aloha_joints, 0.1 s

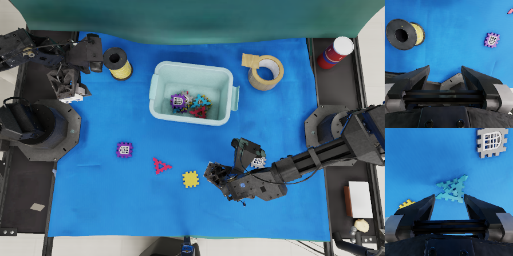R joints 25 21 12 -6 63 141, -144 -108 43, 13 -6 -99, -40 -91 0, 52. L joints 36 -36 45 -5 71 28, 103 297 184, 3 -20 -98, -99 -16 0, 60. Camera -158 20 819, 21 -2 -98, 1 -100 2
[0.621, -0.633, 0.786, -0.095, 1.237, 0.480, 0.99, 0.428, 0.374, 0.217, -0.097, 1.098, 2.461, 0.86]

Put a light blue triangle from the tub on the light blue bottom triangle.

[0.621, -0.633, 0.786, -0.095, 1.237, 0.480, 1.00, 0.416, 0.401, 0.231, -0.091, 1.062, 2.503, 0.74]
